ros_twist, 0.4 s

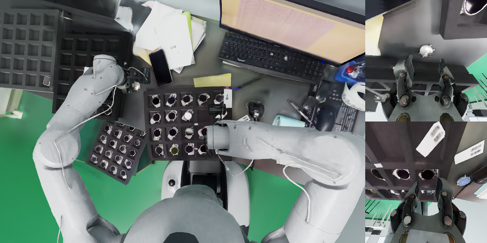R 289 -96 51, 0 1 -100, 3 -100 -1, 43. L 516 310 48, -1 0 -100, -100 0 1, 60. Camera 346 -75 991, -1 15 -99, -1 -99 -15

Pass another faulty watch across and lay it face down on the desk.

right_twist: {linear: {x: -0.002, y: 0.004, z: 0.000}, angular: {x: 0.01, y: 0.01, z: -0.01}}
right_gripper: {position: 0.042}
left_twist: {linear: {x: 0.000, y: 0.001, z: 0.028}, angular: {x: 0.00, y: 0.00, z: 0.00}}
left_gripper: {position: 0.060}
